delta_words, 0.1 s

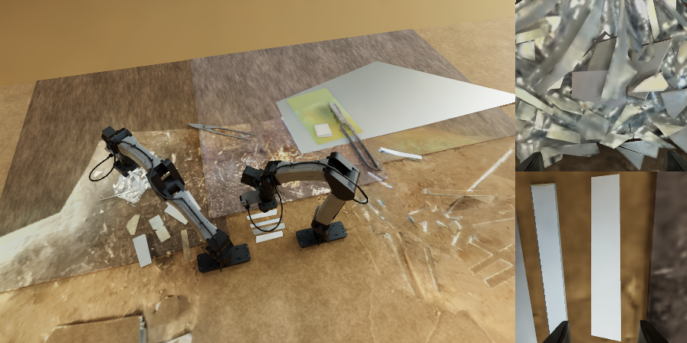R 30 1063 623, -8 100 4, -24 -6 97, 33. L -531 1024 776, -18 97 14, 59 -1 80, 57. Camera 1130, 0 80 60, 100 0 0

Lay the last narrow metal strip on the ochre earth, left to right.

R left 1 up 27 away 2 tipaway 1 tipleft 1 close 1 L close 1
